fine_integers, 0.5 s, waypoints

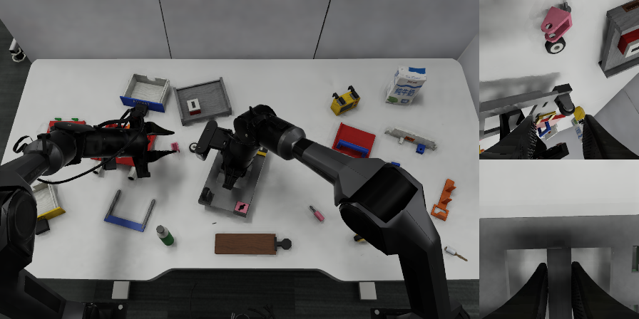R 334 43 50, 3 23 -97, 96 -29 -5, 16. L 369 180 114, 36 -66 -65, 92 13 38, 34. Camera -14 16 840, 43 1 -90, 2 -100 0
33390,4339,5037,-23811,-17540,-2379,1606,36852,18005,11420,16467,16033,-2820,3378

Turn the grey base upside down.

34380,5048,2951,-23690,-17926,-2971,0,36846,17986,11418,16470,16030,-2824,3444
